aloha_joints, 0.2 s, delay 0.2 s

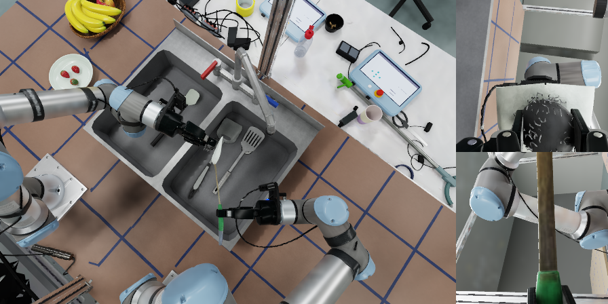R joints 69 -53 78 -13 -61 -94, 430 -249 293, -62 76 19, -14 12 -98, 22. L joints -98 -123 -105 24 23 -74, 572 -93 293, 24 -96 -16, 14 -13 98, 40. Camera 492 -229 976, 13 12 -98, 64 -77 -1
[-1.716, -2.144, -1.836, 0.411, 0.405, -1.294, 0.45, 1.208, -0.922, 1.363, -0.228, -1.064, -1.643, 0.25]

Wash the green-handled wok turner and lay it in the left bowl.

[-1.715, -2.146, -1.831, 0.400, 0.397, -1.284, 0.00, 1.208, -0.922, 1.363, -0.227, -1.064, -1.643, 0.00]
